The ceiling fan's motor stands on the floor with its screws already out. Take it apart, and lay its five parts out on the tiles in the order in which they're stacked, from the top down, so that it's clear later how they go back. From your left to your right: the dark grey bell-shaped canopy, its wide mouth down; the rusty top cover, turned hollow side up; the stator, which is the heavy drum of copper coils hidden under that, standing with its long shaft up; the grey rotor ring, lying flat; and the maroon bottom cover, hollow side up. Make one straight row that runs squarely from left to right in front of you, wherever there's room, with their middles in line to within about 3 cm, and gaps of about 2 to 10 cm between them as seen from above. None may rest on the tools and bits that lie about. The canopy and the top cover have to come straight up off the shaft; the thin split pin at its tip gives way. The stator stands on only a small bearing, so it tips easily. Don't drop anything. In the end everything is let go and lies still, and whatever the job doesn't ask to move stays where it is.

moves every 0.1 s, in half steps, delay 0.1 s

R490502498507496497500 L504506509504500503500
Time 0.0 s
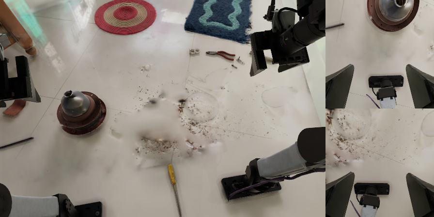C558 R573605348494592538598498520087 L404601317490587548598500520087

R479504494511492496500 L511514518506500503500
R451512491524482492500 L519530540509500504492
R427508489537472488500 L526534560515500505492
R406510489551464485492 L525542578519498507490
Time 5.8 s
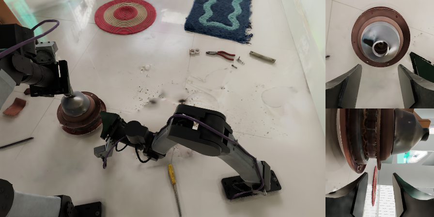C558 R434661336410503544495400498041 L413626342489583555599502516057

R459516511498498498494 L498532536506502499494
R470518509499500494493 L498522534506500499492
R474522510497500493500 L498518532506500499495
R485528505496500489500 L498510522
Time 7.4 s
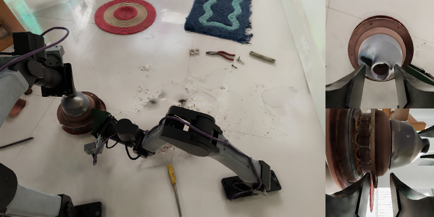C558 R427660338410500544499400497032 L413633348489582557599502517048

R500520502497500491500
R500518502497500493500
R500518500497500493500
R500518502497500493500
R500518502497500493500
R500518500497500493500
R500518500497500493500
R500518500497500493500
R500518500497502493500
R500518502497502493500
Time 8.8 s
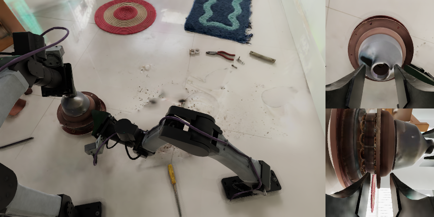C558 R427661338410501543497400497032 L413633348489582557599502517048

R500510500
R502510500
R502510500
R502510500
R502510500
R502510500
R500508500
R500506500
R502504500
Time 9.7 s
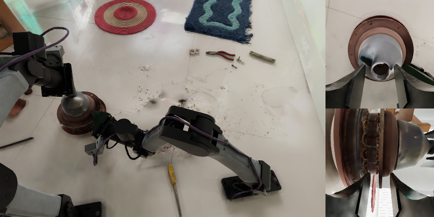C558 R427662338410503543495400498032 L413633348489582557599502517048

hold
hold
hold
R500500500500502500468 L500498500500500500460
R500502500500502500468 L500498500500500500460
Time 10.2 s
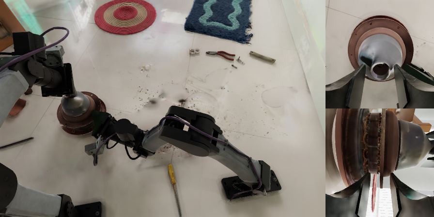C558 R427662338410503543495400498016 L413633348489582557599502517031

R500500500500502500484 L500498500500500500470
R502508500 L500502498498500502473
R502508500 L500502498498500502473
R502508500 L498502498498500502473
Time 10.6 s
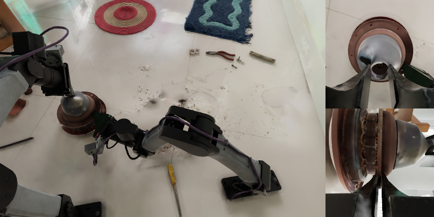C558 R427661338410502543496400497004 L413633349489581558599502517028

R502508500 L498502498
R502508500 L500502498
R502508500 L501502496
R500508500 L498502498
R500508500 L498502498
R500508500 L498502498
R500508500 L500502498
R500508498 L501502496
R500506500 L499502496
R502506500 L498502498
R502506502 L498502498
R502506502 L499502496
R502506500 L501502496
R502506500 L500474502502500500490
R502506500 L499448506506500501490
R502508500 L499422506
R502506500 L500406502
R502506500 L499400492
R502506502 L498406479492500501490
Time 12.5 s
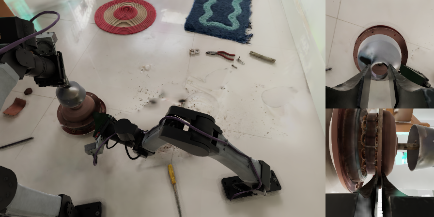C558 R427661338410502543496400497004 L412617351488576564599501517028

R500478502503500507497 L490436441486502498490
R497448504505500515497 L483464403484502497490
R498420502510500524497 L469498358484502497490
R496392501514500533497 L457500332490502500490
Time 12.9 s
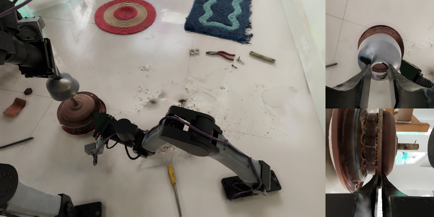C558 R427661338410502543496400497004 L410609344489578562598500518028

R500362500515500539497 L452510325497504504490
R504334499519500544497 L454520339503506505490
R507322497519500544497 L460560363501508504490
R509312497519500544497 L462588385501510504490
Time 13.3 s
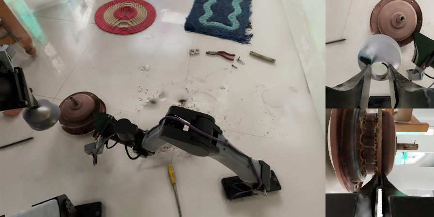C558 R427661338410502543497400497004 L400613315485578560597501523028

R509298496517500544497 L466608407501510506490
R511286496517500544497 L463610422506510509490
R513276494519500544497 L470592450510512510490
R515274495518500546497 L472576473512512512490
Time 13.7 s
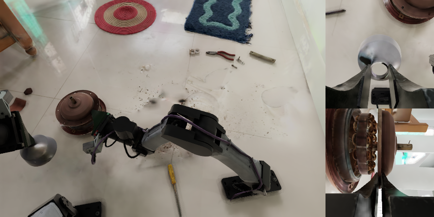C558 R426655338410502543496400497004 L395635297485582556596500527028

R515258495518500546497 L480562500514514513490
R515244495518500546497 L483562513514514513490
R518234493519500544497 L487552516512510510490
R520222491519500544497 L487542518510508510490
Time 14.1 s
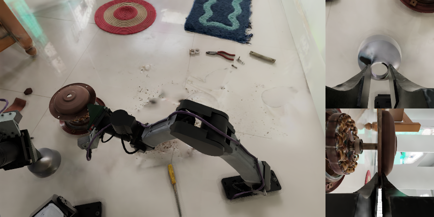C558 R426644338410501543497400497004 L394649295486581557597500523028

R534250480515496543497 L484532520510506510490
R548282468509490540497 L487532518509506508490
R580312439507480542497 L489532514505506505490
R603342413503470541497 L492534513504504503490
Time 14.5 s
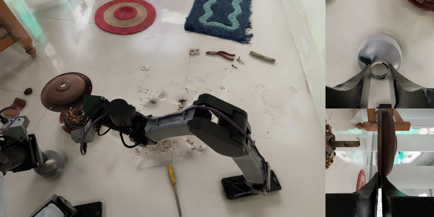C558 R431629336409500542499400497004 L393655296485580558597501523028

R602368398485464540497 L495526507500504500490
R590372396466462545497 L500520502496502499490
R563362410434468551497 L500508502
R541364420407472552497 L500504502
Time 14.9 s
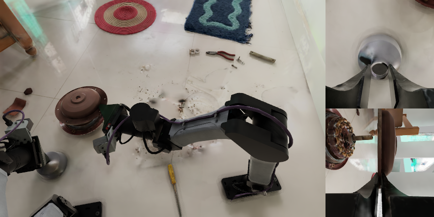C558 R446631324405509531496402519004 L393659296486581558597501523028

R520360436385478554497 L498504500
R512366447370480554497 L498504500
R509384451361482548497 L498504500
R505386450356482545497 L498504500
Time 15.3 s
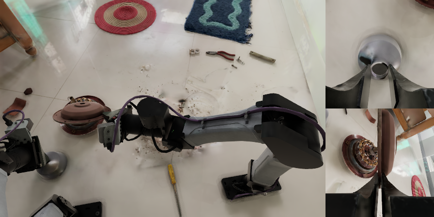C558 R448629314404518521503432574004 L393659296486581558597501523028

R510388453354484543497 L498504500
R511390451352486543497 L498504500
R508406445351486540497 L500504500
R505424440349486538497 L500504498
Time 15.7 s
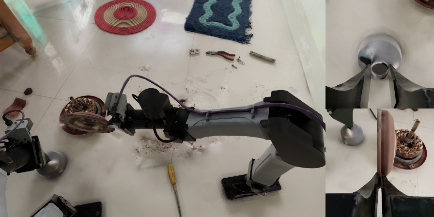C558 R451631310404528508510504599004 L393659296486580558597501523028

R507426438349486538497 L500504498
R511434437349486536497 L500504498
R508444443358488535497 L501504496
R507440448365490537497 L501504496
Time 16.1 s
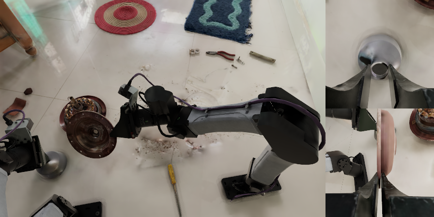C558 R454634305404527492515573566004 L393659296486580558597501522028

R499452461389492539497 L501504496
R495464471410496539497 L501504496
R491474482438496540497 L501504496
R490478486458496539497 L501504496
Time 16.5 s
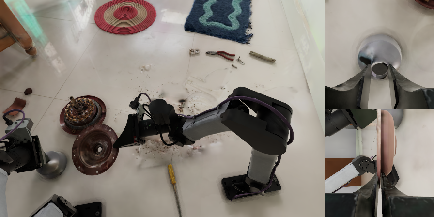C558 R454647303404523485521597515004 L393659296486580558597501522028

R486468489480496543497 L501504496
R485460491496494544497 L500504498
R485446493508494546497 L501504496
R485434495514494547497 L501504496
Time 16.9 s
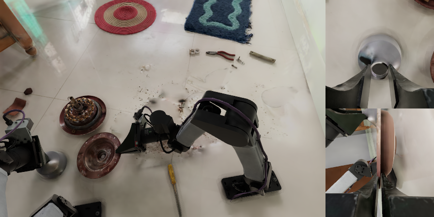C558 R454659304403521485521598500004 L393659296486580558597501522028

R482426497516494548497 L501504496
R478424498518494548497 L501504496
R480432498517494544497 L501504496
R482438497515494539497 L501504496
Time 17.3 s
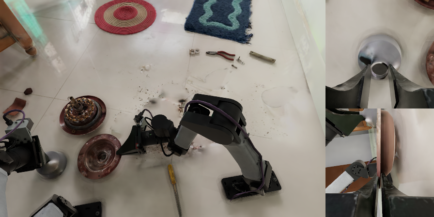C558 R453662304402516485516599502004 L393659296486580558597501522028

R489444494513494531497 L500504498
R493454493510494524497 L502504498
R496464491507494518497 L502504498
R497476491506494513497 L501504496
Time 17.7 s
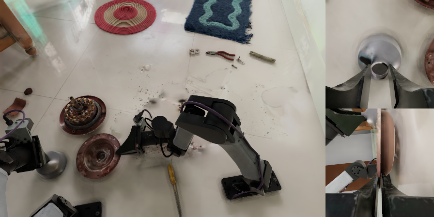C558 R453663304402513485513599503004 L393659296486580558598501522028

R498486489503496509497 L501504496
R500498490501496504497 L501504496
R501502492 L502504498
R503504492502496500497 L502502498
